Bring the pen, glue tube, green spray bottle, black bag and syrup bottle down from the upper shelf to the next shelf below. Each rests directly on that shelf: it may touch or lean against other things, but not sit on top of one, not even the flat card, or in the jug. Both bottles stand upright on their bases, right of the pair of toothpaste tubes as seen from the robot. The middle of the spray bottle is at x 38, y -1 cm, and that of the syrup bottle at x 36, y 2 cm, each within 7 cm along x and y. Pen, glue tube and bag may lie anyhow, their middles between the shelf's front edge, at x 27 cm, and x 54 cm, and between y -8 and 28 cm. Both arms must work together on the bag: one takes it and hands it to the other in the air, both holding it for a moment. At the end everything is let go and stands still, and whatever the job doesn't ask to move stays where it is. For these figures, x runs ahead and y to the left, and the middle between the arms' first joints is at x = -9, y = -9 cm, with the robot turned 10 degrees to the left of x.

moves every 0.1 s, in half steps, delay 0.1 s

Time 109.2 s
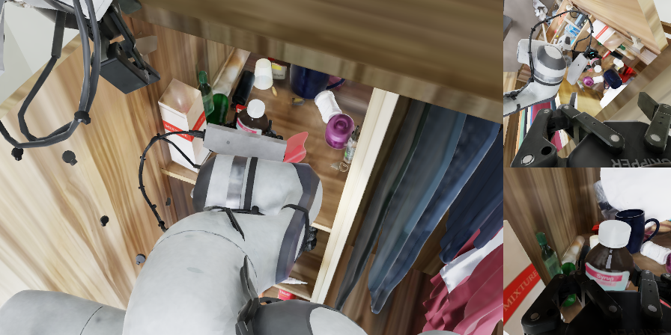C556 R502684402513518598597516484062e504599254 L471595355527588539473468591088e434599228

R524472411502502508490
R530470417497500511490
R528478437496502512490
R524486446493500511490
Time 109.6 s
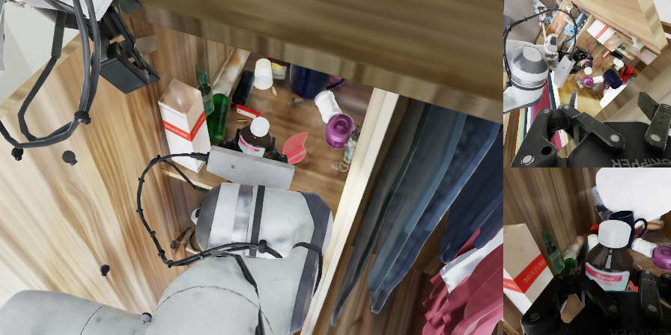C556 R505679389511518598597520486062e509596242 L471595355527588539473468591088e434599228

R523492456490498511490
R520490463489496509490
R516490467491496508490
R512490474492496507490
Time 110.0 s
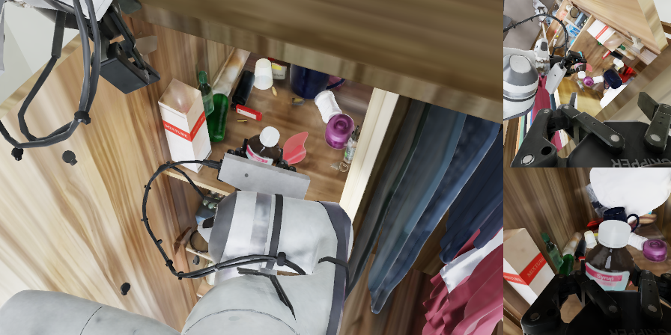C556 R508678383509524597596525485062e516592236 L471595355527588539473468591088e434599228

R508492479496496505490
R506492483497496502490
R505492485497496502490
R505490485497494502490
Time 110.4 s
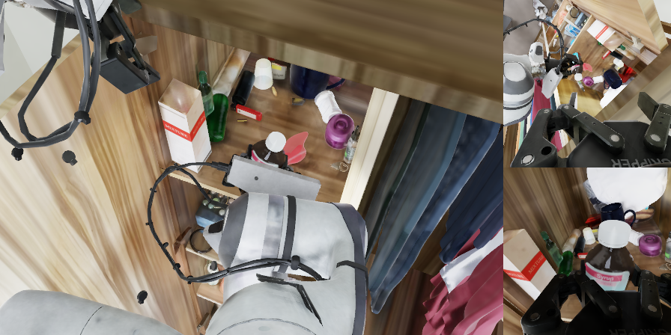C556 R509678380507526596595527486062e520590234 L471595355527588539473468591088e434599228

R504488488497494502490
R502490492
R501492497
R498494501
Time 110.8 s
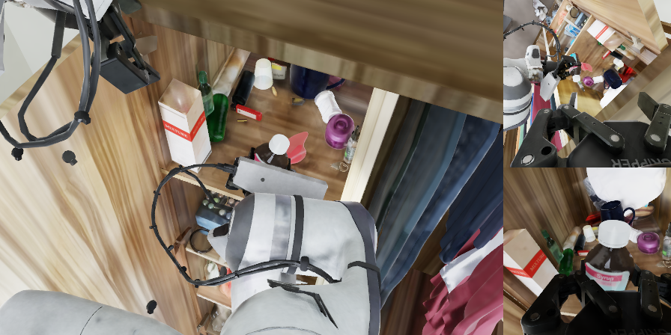C556 R510677377505529596595528487062e522590232 L471595355527588539473468591088e434599228

R498496504
R498496504
R498496504
R498496504
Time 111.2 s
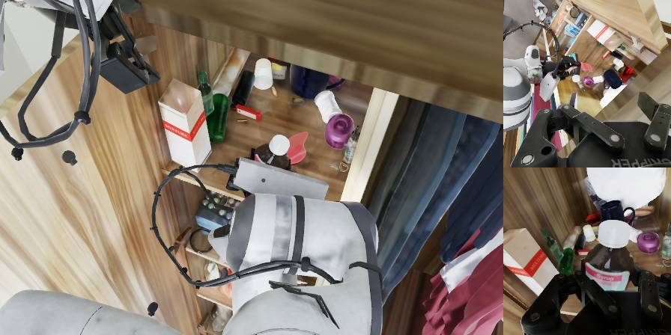C556 R510677377505529596595528487062e523589231 L471595355527588539473468591088e434599228

R498496504
R498496504
R498496504
R498496504
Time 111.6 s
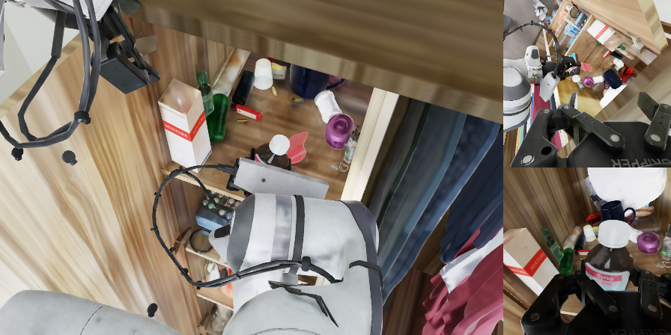C556 R510677377504529596595527487062e523589231 L471595355527588539473468591088e434599228

R498496504
R498496504
R497498502
hold
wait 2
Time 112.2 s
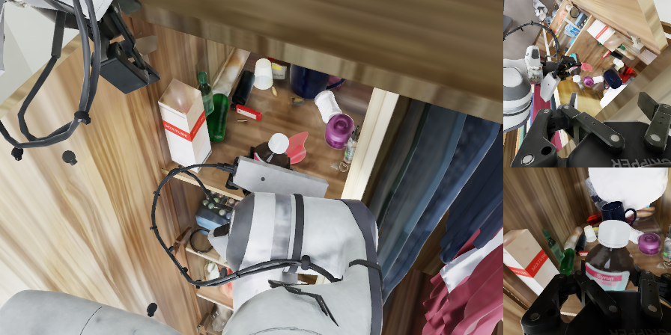C556 R510676378504528596595528488062e523589231 L471595355527588539473468591088e434599228

hold
R497498499501500502490e503498501
R489494497500500507490e515490502
R474488492499498514490e536476506
R460482487494496522490e562460514
R448484480490494529490e586444528
R446498476484496535490e606434549
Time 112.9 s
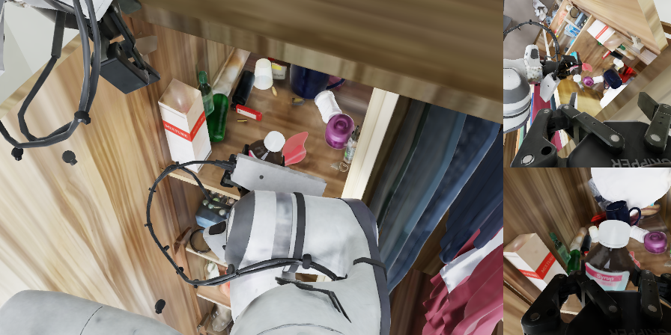C556 R506673377501528596593534489062e528586232 L471595355527588539473468591088e434599228

R447520473478496537490e616430573
R454550469469498535490e616432601
R461586465464500529490e608440627
R470622457457502521490e590454647
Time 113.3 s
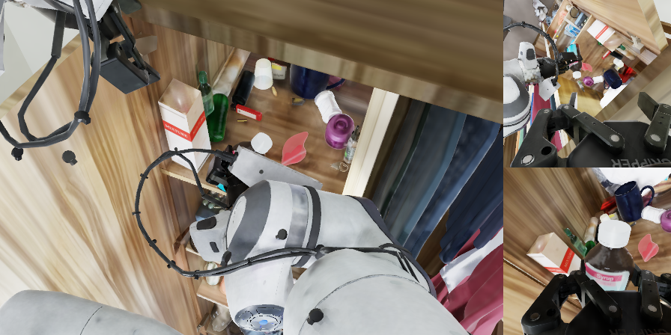C556 R498673373491536593585551488062e542578240 L471595355527588539473468591088e434599228

R479656450452504510490e566470661
R492682440451504499490e536488667
R506696431452506489490e507504664
R522702424454506481490e479520652
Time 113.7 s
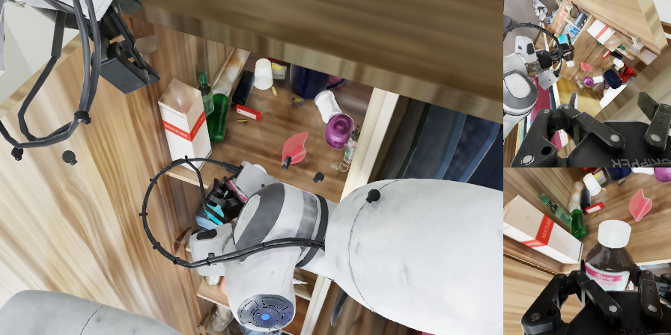C556 R496698366489557581581552474062e552573265 L471595355527588539473468591088e434599228

R538696419459504473490e456530633
R552680420464504468490e442538609
R563658425471502466490e433542587
R566630435478502467490e432540562
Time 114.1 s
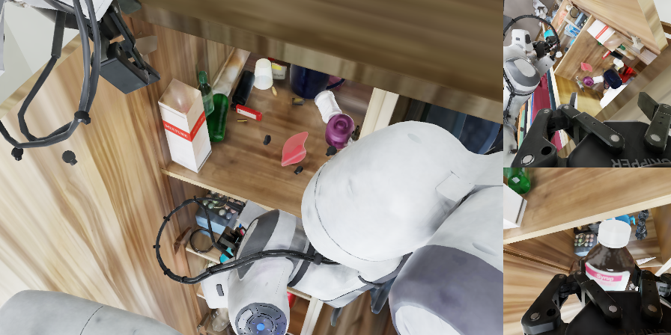C556 R503725356497572570586537465062e548577283 L471595355527588539473468591088e434599228

R561600445483500468490e437536542
R548568460489500474490e450528525
R530538473493500481490e467516511
R513514483496500489490e486506499
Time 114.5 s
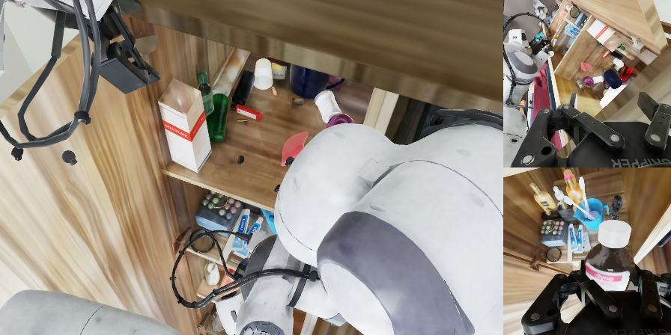C556 R514743349509577563591520463062e538583293 L471595355527588539473468591088e434599228

R500498488496502493490
R495488491
R494486490
R496488489
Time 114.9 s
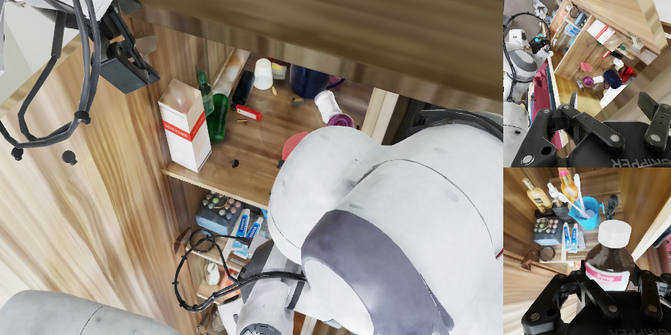C556 R515744349510577563591518463062e536585294 L471595355527588539473468591088e434599228

R495488487
R495488487
R494488490
R496488493
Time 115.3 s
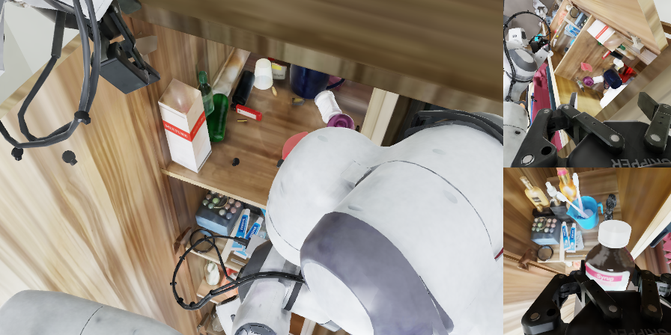C556 R514744348512577562591516462062e536585293 L471595355527588539473468591088e434599228

R498488497
R501490497
R505494497
R507498496
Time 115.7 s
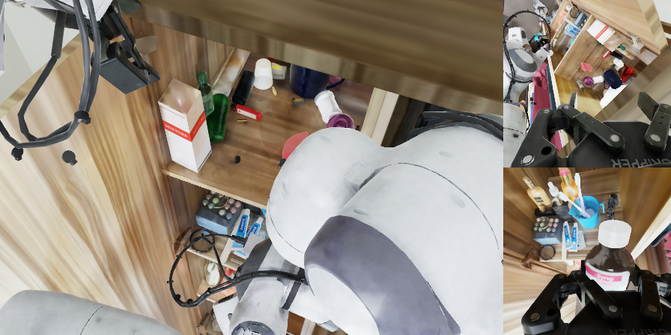C556 R513743348512578562591517462062e536584292 L471595355527588539473468591088e434599228

R507500496
R505500497
hold
hold
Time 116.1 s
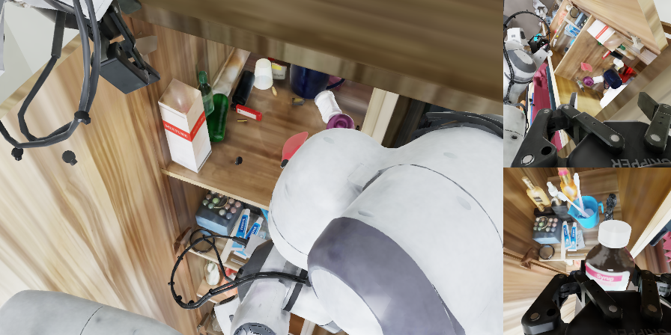C556 R514742347512578562591517462062e537584292 L471595355527588539473468591088e434599228

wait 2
R506522522502502496490
R511544542505504492490
R515566561507506489490
R508570553506506490490
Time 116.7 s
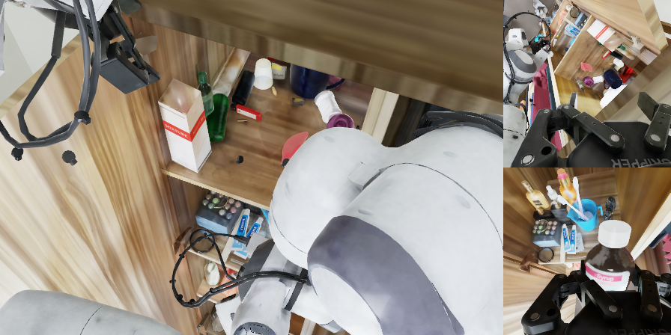C556 R516743350514576564591516461062e535585294 L471595355527588539473468591088e434599228

R507588559504506488490
R509596562503506486490
R511604570505508485490
R508588556503506489490
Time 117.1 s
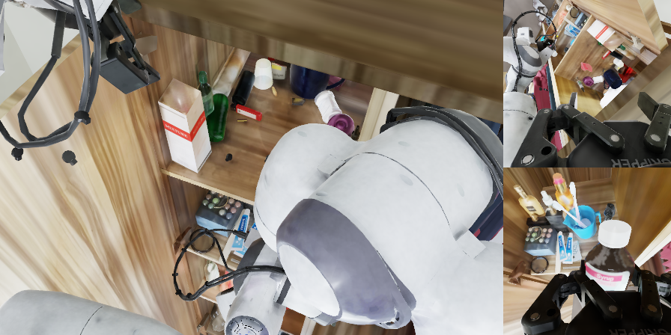C556 R517749357519573566590513459062e531591300 L471595355527588539473468591088e434599228

R510590559506506487490
R510590564510506485490
R513594573513506483490
R509582558510504485490
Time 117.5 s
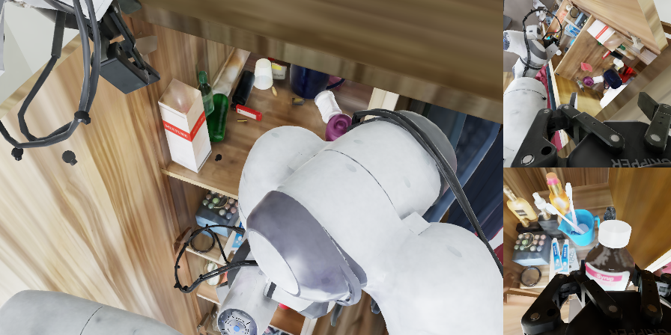C556 R519759366527568568589509456062e524602308 L471595355527588539473468591088e434599228

R510586559513504483490
R509586567517504481490
R510586575522502478490
R507590582528502476490
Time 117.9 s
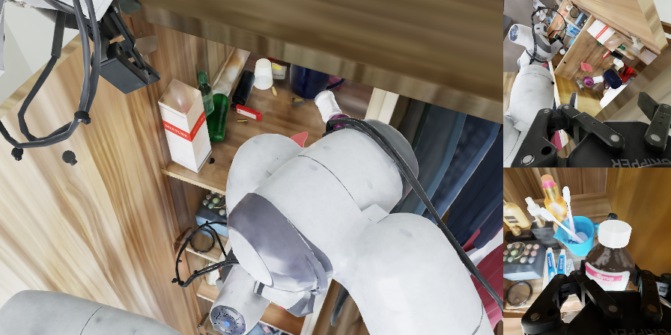C556 R521766376534561572588506453062e519613314 L471595355527588539473468591088e434599228

R506592585533500473490
R503584571530498475490
R500582563528496476490
R501574556525496480490
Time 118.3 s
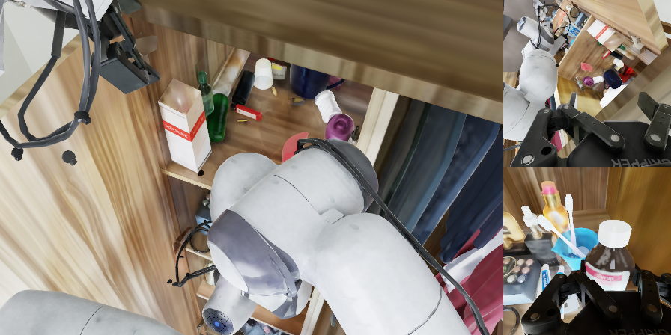C556 R523774386542546578587502452062e513627317 L471595355527588539473468591088e434599228

R501562548522496482490
R500558539518496487490
R501556532514496489490
R501550525513496490490
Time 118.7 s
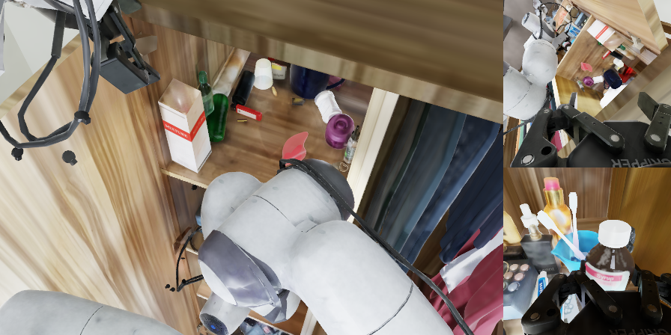C556 R523779392545538581587501451062e510638318 L471595355527588539473468591088e434599228

R501548518509494492490
R502546511508494493490
R501546506506494494490
R500542504506494494490
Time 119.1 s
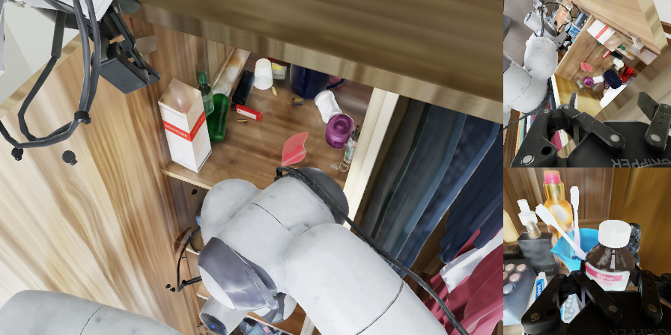C556 R523783394546536582587501451062e509643319 L471595355527588539473468591088e434599228

R499542503506494494490
R501542502506494494490
R503540501506494494490
R502536499504494495490
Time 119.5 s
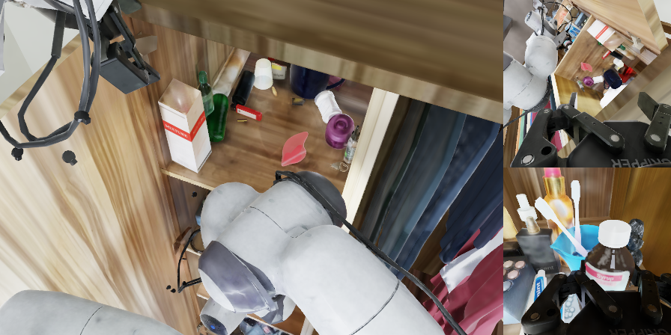C556 R523785395546535582587501451062e509646319 L471595355527588539473468591088e434599228

R502532499504494495490
R502528499504494495490
R502526499504494495490
R502526499504496495518
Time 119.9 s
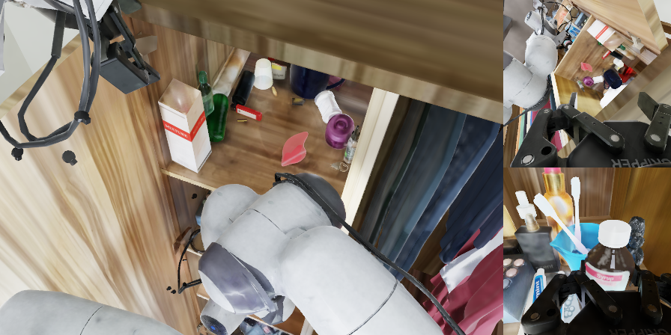C556 R523786395545535582587501451062e509647319 L471595355527588539473468591088e434599228

R503526498504496495518
R503524498505496497518
R502518496505496497515
R500516496
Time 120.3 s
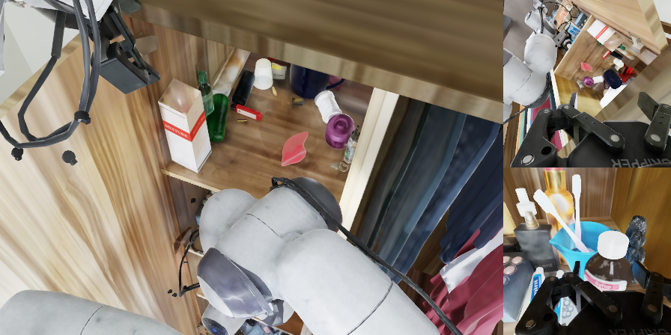C556 R523788395545533583588499453080e508650319 L471595355527588539473468591088e434599228

R500510496
R501504497
hold
R503496501
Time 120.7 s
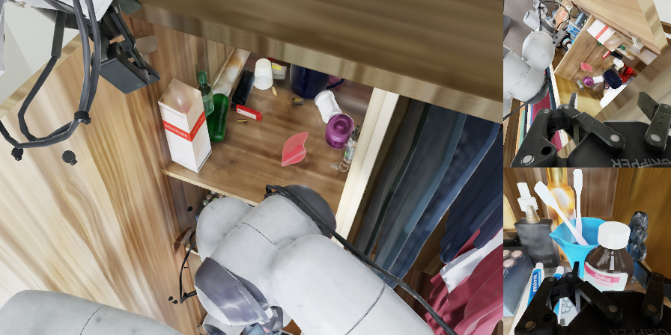C556 R523790395544532584589500454080e507652318 L471595355527588539473468591088e434599228

R502496499
hold
hold
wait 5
R502500496
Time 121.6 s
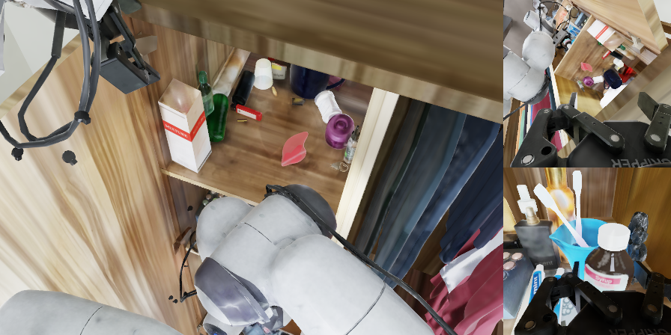C556 R523789395544531584588500453080e507652318 L471595355527588539473468591088e434599228

R504500495
R504500495
R503500498
hold
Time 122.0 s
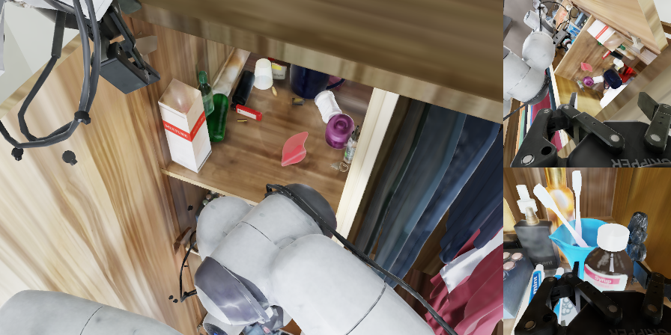C556 R523789395544532584588500453080e507652318 L471595355527588539473468591088e434599228

hold
hold
hold
hold
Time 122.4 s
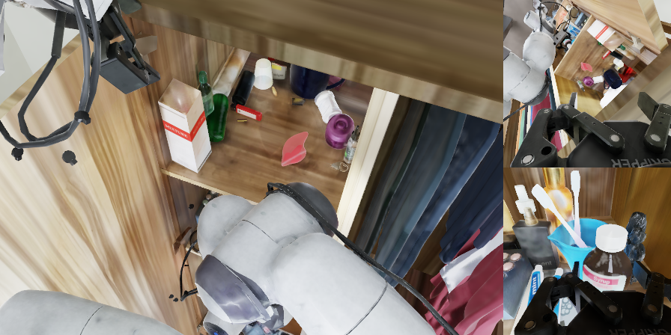C556 R523789395545532583588500453080e507651318 L471595355527588539473468591088e434599228

hold
R494496490494498501500
R490490480489498504500
R487484470485498506500
R485476467484498507500
R484472465484498507500
